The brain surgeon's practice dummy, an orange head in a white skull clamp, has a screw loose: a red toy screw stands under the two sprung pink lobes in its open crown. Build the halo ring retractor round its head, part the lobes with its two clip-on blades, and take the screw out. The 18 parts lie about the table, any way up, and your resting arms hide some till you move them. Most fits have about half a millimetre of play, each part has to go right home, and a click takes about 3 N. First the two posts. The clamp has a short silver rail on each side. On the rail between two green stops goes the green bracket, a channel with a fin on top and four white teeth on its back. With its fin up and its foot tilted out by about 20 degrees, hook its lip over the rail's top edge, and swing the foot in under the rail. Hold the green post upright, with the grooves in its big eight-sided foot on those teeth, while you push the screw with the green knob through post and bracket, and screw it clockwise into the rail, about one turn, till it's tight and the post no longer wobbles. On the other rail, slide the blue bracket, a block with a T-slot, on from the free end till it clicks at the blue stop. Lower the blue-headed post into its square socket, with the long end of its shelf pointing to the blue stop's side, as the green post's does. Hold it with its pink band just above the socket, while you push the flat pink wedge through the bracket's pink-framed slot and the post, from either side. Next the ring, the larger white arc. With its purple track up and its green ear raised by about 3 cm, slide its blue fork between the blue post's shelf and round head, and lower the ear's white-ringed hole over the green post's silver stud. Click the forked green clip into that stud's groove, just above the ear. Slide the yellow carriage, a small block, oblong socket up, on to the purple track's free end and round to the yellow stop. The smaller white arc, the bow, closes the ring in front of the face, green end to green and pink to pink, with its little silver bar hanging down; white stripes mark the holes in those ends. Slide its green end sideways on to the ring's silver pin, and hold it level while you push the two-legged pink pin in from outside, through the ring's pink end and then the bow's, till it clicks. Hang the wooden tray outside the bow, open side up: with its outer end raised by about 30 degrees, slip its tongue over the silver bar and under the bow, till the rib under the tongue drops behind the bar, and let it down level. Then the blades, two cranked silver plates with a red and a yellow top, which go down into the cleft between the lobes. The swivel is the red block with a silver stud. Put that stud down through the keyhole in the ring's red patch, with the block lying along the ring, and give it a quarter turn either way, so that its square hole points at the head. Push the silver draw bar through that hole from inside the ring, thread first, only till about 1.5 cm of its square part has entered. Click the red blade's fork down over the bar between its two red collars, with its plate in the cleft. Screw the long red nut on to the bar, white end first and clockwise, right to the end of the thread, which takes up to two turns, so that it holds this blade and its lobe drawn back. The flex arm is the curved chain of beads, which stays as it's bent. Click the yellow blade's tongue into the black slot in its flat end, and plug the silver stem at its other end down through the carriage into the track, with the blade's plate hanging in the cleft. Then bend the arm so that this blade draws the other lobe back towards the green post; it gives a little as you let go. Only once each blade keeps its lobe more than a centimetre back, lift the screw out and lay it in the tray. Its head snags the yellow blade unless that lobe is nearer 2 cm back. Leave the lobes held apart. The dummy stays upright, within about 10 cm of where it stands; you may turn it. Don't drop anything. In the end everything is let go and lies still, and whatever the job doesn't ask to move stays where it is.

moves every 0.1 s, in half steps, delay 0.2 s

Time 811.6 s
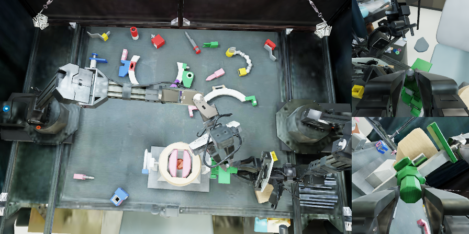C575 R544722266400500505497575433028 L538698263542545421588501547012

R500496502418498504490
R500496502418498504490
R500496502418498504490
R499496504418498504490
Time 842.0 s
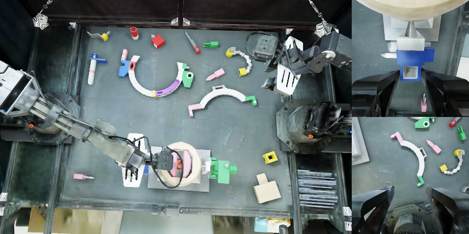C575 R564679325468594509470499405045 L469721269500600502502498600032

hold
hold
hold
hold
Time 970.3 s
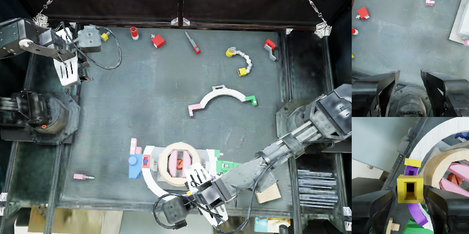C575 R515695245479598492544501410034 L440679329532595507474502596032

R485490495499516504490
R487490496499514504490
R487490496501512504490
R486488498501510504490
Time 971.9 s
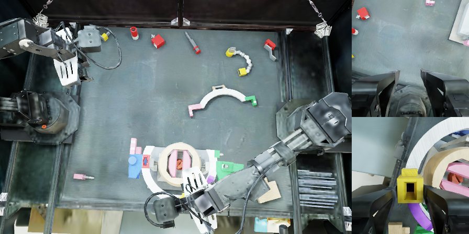C575 R511695243480598496528502404034 L440679329532595507474502596032

R492496499
R492496499
R494496499
R494496499
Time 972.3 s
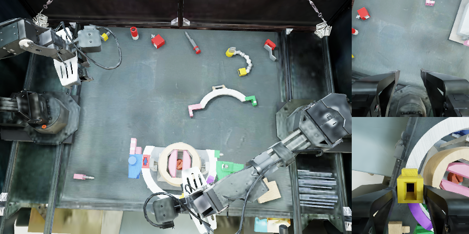C575 R511695243480598497528503404034 L440679329532595507474502596032

R494496499
R494496499
R494496499499500504514
R494496499499500504512
R494496499497500504511
R496494501
R498494502
R497494504
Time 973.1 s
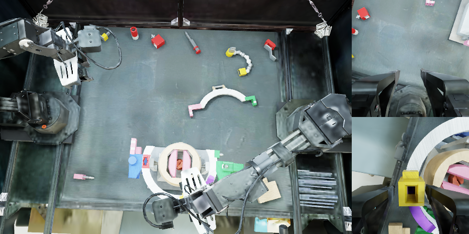C575 R511696242479598496528502404045 L440679329532595507474502596032

R497494504
R497494504
R497494504
R497494504
R499494504
R499494504
R500494502
R500496502
R500496502
R500496502
R500496502
R500496502
R500496502
R502496502
R502496502
R500494502
R500494502
R502496502
R502496500
R502494500
R502494500
R502494500
R500494502
R502496502
R502496502
R502488500 L506508489500500502511
R504486503 L510520477499498504511
R510462502 L519542450499500506507
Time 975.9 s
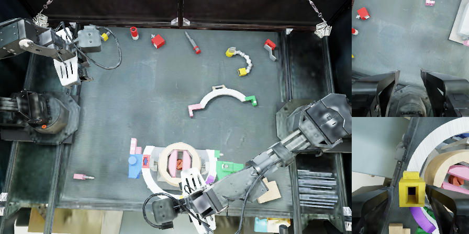C575 R510695242479598496528502404045 L440679329532595507473502596034

R512440502 L524560429500502510500
R513434520498498500493 L522576404502504511500
R514444539498498498493 L517584391506506511500
R513472588495498493495 L504588383509508508500
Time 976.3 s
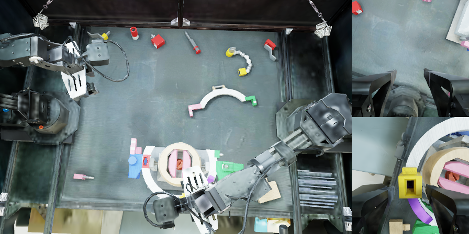C575 R512690244480598496528502404044 L443686320528596507470502595043

R517494627492498488500 L494588381511510506500
R529516649488500486500 L477586385512512500500
R543530649486502485500 L467584387513514496500
R542544637490504488500 L452580390512518490500
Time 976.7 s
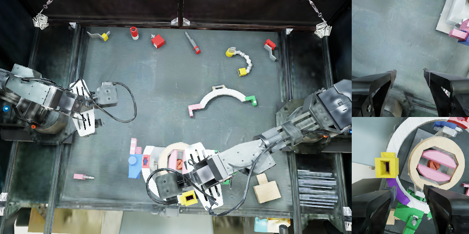C575 R515686263486599492530496405038 L443702297524596511472496596043

R533558629493506491500 L443580395512520488500
R519576627499508492500 L429578403509524485500
R509584627505508493500 L420576409505526483500
R511588628507508493500 L408574421501528480500
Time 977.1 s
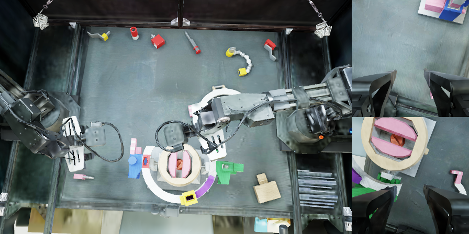C575 R520692284490599488528491404038 L435714280530594513479493597043

R517590629509506493500 L399572428497532479500
R531590627509506493500 L396568444493534481500
R541590627510508491500 L396566456491534482500
R554590621508506491500 L433560476494526487500
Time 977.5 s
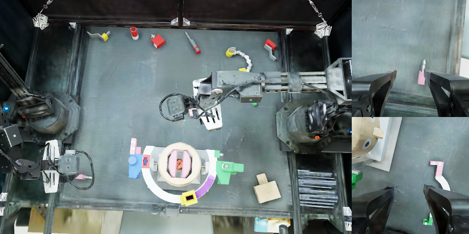C575 R523708310492599493523495403038 L416728264544590504494498600043

R565590619508506489500 L467554490499520492500
R578588611508506489500 L499542504503508494500
R588586604506504489500 L509532506503504496500
R575582574504502490500 L509518508
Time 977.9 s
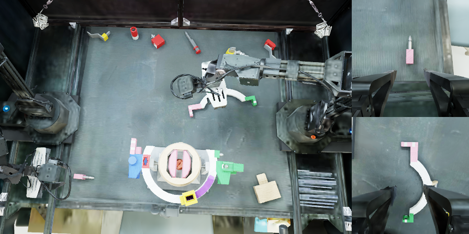C575 R533722331496600498519499402038 L408737259548588496505502600043

R557580548501502492500 L507510509
R529566519499500494500 L506504511
R518556503497498493500 L506504511
R511542498497500493500 L506502511
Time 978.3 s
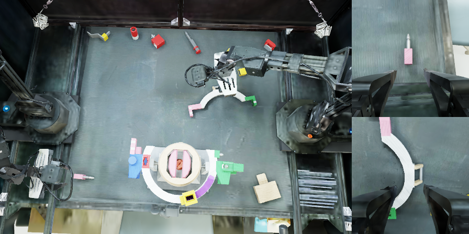C575 R542731342497600501517502402038 L408739259548587495507502600043

R511530496497500493500 L506502511
R511524496497500493500 L506502513
R511522496497500493500 L506502513
R511522496497500493500 L506502511
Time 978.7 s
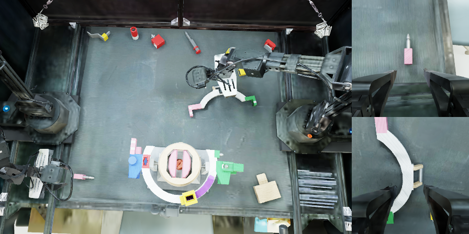C575 R542734342497600501518502402038 L408739259548587495507502600043

R509520495497500493500 L506502511
R511520496495500491500 L506502511
R511520496495500493500 L506502511
R509520495497500493500 L506502511
R507520495497500493500 L506502511
R507520495497500493500 L505500509
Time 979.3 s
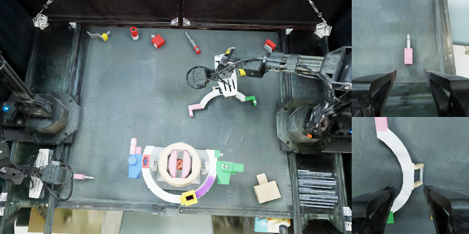C575 R543735342498600501518502402038 L408739259548587495507502600043

R507520495497500493500 L505500507
R507518495497500493500 L505502509
R507520495497500493500 L505500507
R507518495497500493500 L505500507
R507518495497500493500 L503500507
R507520495497500493500 L503500507
R507518493497500493500 L503500507
R507518493497500493500 L503500507
R507518493497500493500 L503500507
R507520495495500493500 L503500507
R507520495495500493500 L503500507
R505514495 L503500507
R505510497 L503500507
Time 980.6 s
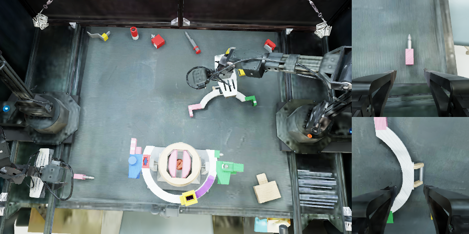C575 R543736342499600501518501402038 L408739259549587495507502600043

R503510496 L503500505
R503516496 L503500505
R503522496 L503500505
R503526496 L503500505
R503528496 L503500505
R505530497 L503500505
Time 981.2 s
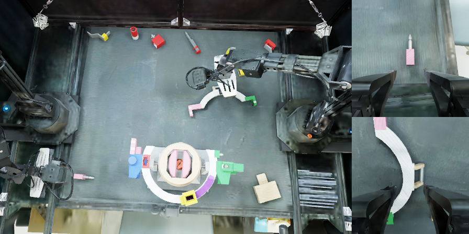C575 R543737342499600501518501402038 L408739260549587496507501600043

R505530495 L503500505
R507532495 L501500504
R505532495
R507530495
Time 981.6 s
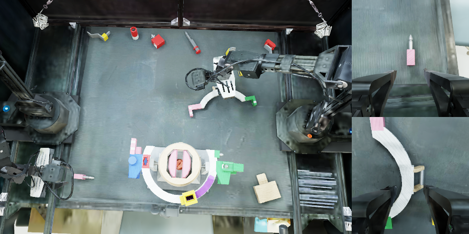C575 R542739343499600501518501402038 L409739260549587496507501600043

R507528495
R507526495
R507528495
R507530495
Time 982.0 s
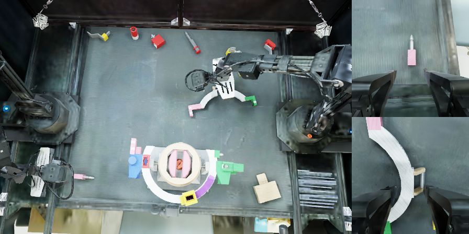C575 R542742343499600501518501402038 L409739260549587496506501600043

R507528495
R509528493
R507528495
R507530493
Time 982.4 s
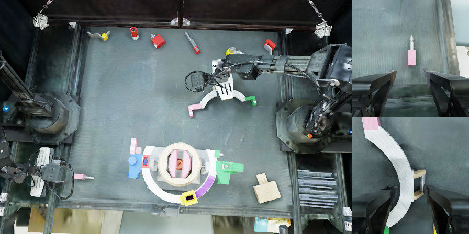C575 R542745343499600501518501402038 L409739260549587496506501600043

R507526493
R509520493
R509516495
R507514493
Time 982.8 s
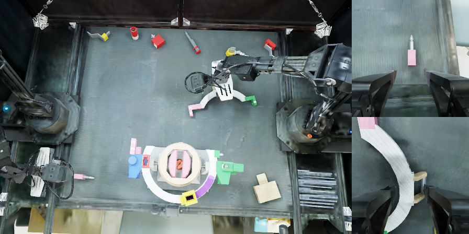C575 R542747343499600501518501402038 L409739260549587496506501600043

R509514493
R509514493
R509514493
R507512493
R507512493
R505510495
R507510497
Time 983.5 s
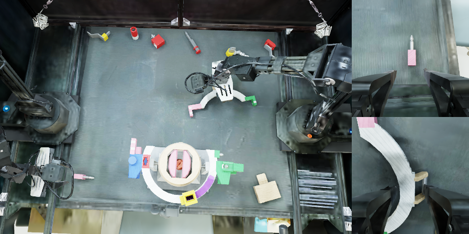C575 R542748343499600500518501402038 L409739260549587496506501600043

R505508497
R505508495
R505508495
R505508497
R505508497
R505508497
R505506497
R505506497
R505506497
R505506497
R505506497
R505506497
R505506497
R504504499
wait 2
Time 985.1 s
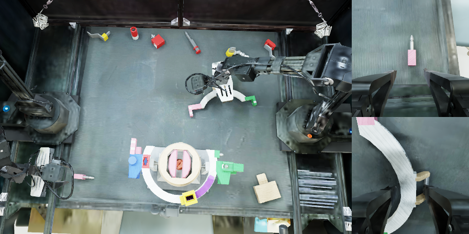C575 R543749342500600500518500402038 L409739260549587496506501600043

hold
R500500498500500500462
R498500500502500500462
R500500500502500500476
R500500500500500500479
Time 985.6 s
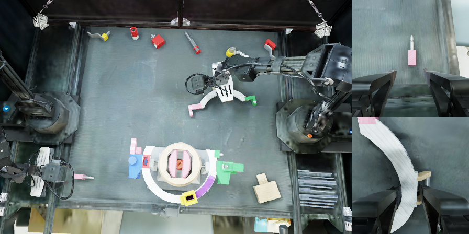C575 R543749342501600500518500402022 L409739260549587496506501600043

R500500500500500500479
R500500500500500500480
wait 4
L502506498
L506510499
L508516499
L510518502
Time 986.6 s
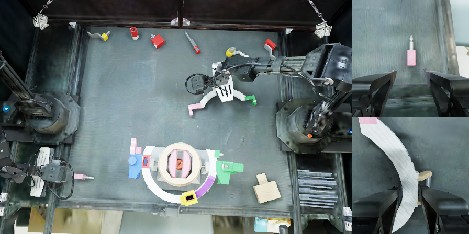C575 R543749342501600500518500402022 L409740260549587495507501600043

L512518502
L510518502
L510518502
L510518502
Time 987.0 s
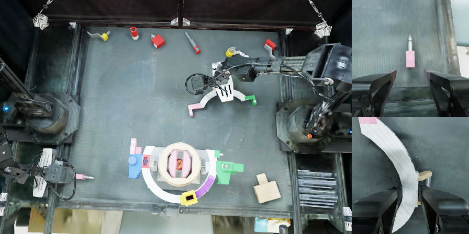C575 R543749342501600500518500402022 L410742260549587495507502600043

L510518502
L510516504
L510516504
L510518504
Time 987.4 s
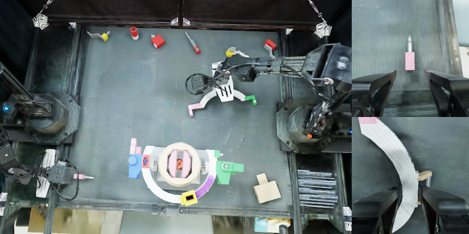C575 R543749342501600500518500402022 L411744259549587495507502600043

L510518504
L510516504
L510516504
L510518504
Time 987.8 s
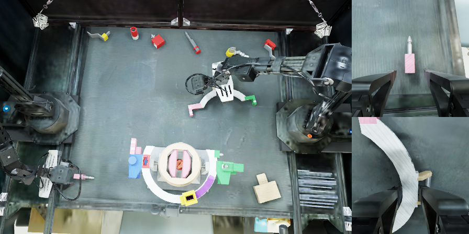C575 R543749342501600500518500402022 L412746259549587495507502600043

L510518502
L509516506
L507512507
L503506505
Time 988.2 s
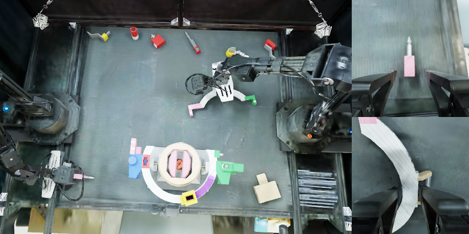C575 R543749342501600500518500402022 L414749259549587495507502600043

L503504505
L503504505
L503504505
L501504504
L501504504
L501504504
L503504505
L501504504
L501504504
L501502504
L503502505
L503502505
L503502505
L501502504
L501502504
hold
L502502502500500500460
L502502502500500500460
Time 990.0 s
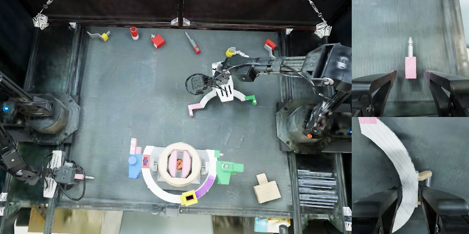C575 R543749342501600500518500402022 L414749259549587495507501600043

L502502500500500500470
L500502500500500500485
L500502502500500500485
L500500502500500500485
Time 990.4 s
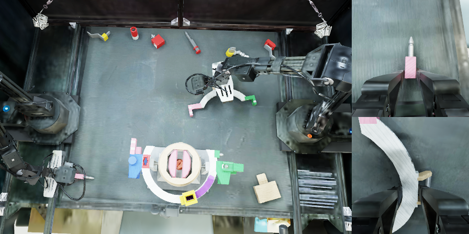C575 R543749342501600500518500402022 L414750259549587495507501600015

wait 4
R500496500 L500496500
R500490500 L500492500
R498454498 L487468502
R496420497 L475444502
R460392483503508505490 L479434503507502495490
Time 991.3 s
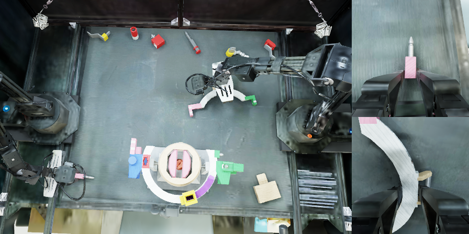C575 R544749342502600499518499402022 L414749260549587496507501600015

R426386467503516507490 L492436501514504490490
R403388439503518507490 L529444509531506483490
R396390421503520507490 L560450518545508475490
R402392406503522507490 L579450526557508473490
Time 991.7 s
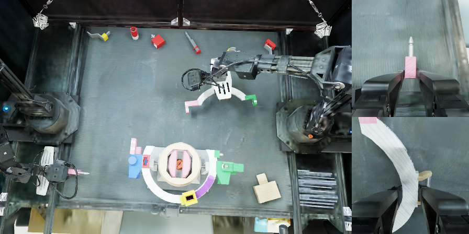C575 R539734338503600499510499401022 L413740263553585503508492599015

R410396399501522504490 L588446531561504474490
R423396392501522504490 L584440533565502477490
R434394385501522504490 L579436534566498479490
R450400390501520504490 L574432531568496483490
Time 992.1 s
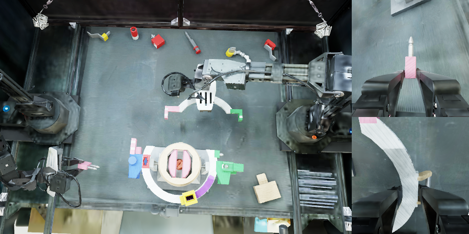C575 R523718323502600500495500400022 L425732270565571528510456589015

R461406394501518504490 L570428530567494485490
R475424419501514504490 L560424529569490489490
R483442442501510504490 L554424527568486491490
R489462472501506506490 L547422522566482493490
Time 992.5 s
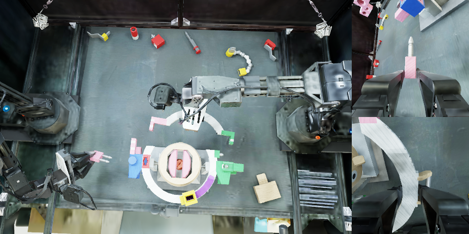C575 R516702302503600501481502402022 L438721277569543558504418557015

R492476488501502506490 L541422519566480495490
R493482495 L533428512557478498490
R493482495 L527434509551478499490
R493484495 L518450503537482498490
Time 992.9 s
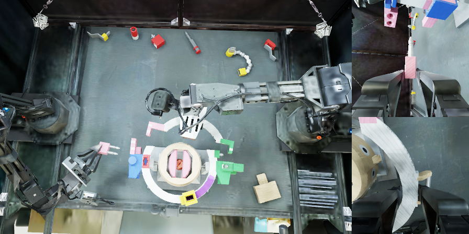C575 R515699299503600502478502402022 L444711282563518575501402522015

R493482495 L512462500525488496490
R493482495 L507476495511494496490
R493484495 L505484495501498494490
R493484495 L503490494
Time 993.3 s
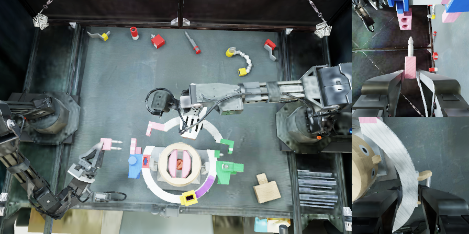C575 R515699299503600502478502402022 L447704284556499583501400499015

R493482495 L505492495
R493484495 L503492494
R493484495 L503492494
R493484495 L503492494
R493484495 L503492494
R493482495 L503492494
R495486495 L503494496
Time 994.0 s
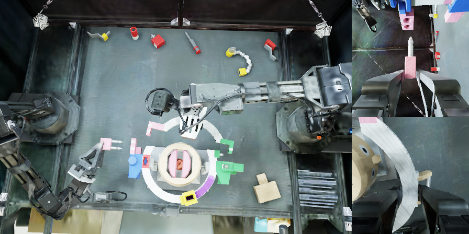C575 R515699299502600502478502402022 L447703284555498583500400497015

R496490497 L502496498
R498492498
R498492498
R498492498
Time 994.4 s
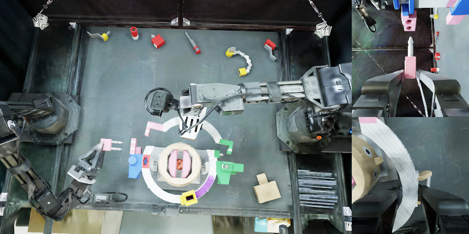C575 R514698299501600502478502402022 L448702283555498583499400498015

R498492498
R498494498
R498494500
R498494498
R498494498
R498494498
R500494500
R500496500
R500494500
R500494500
R500494500
R499500494
R500506488498500500490
R500506488
R500508488
R498512487
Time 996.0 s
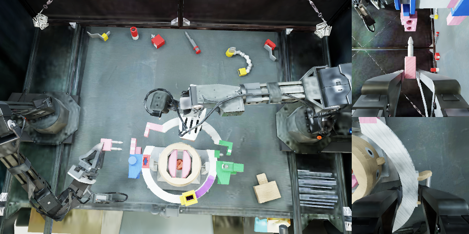C575 R514698298500600502478502402022 L448702283555498583499400499015

R498514487498498498490
R496516489
R493516491498496498490
R491514492
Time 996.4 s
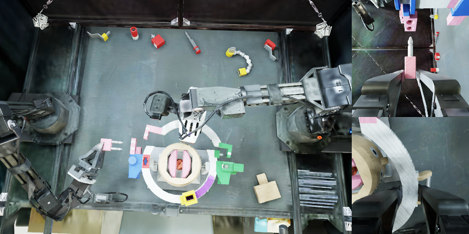C575 R514698296500600501479501402022 L448702283555498583499400499015

R491512490
R493510495
R497510495
R498508498
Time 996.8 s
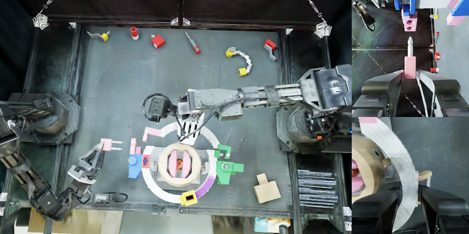C575 R512699295500600501479501402022 L448702283555498583499400499015

R498508498
R498508498
R498508498
R498508498
R498508498
R498508498
R498506498
R500508498
R500506498
R500506500
R500506500
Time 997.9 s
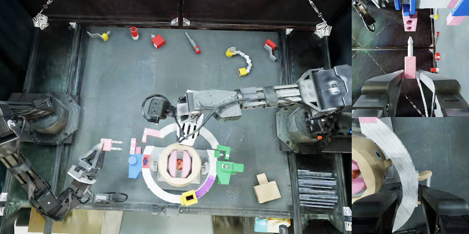C575 R512700295500600501480501402022 L448702283555498583499400499016

R500506500
R500504500
R500504500
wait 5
R498500500500496500490
R494500497
R489500496500494500490
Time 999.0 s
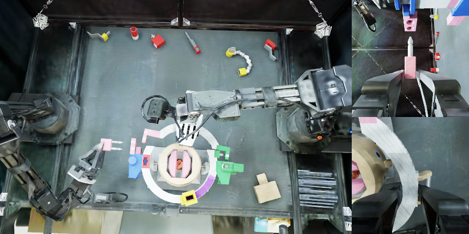C575 R512701295501600501481501402022 L448702283555498583499400499016

R487500496
R489498496500494500490
R489498492498494500490
R489498492498494502490
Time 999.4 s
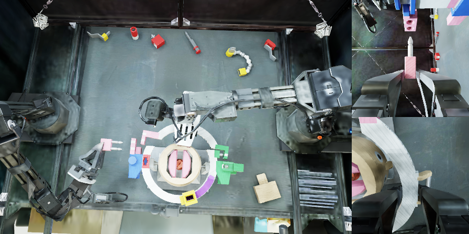C575 R510701294501600501483501401022 L448702283555498583499400499016

R487496492500494502490
R487496492500494502490
R489496492500494502490
R489498494500494500490
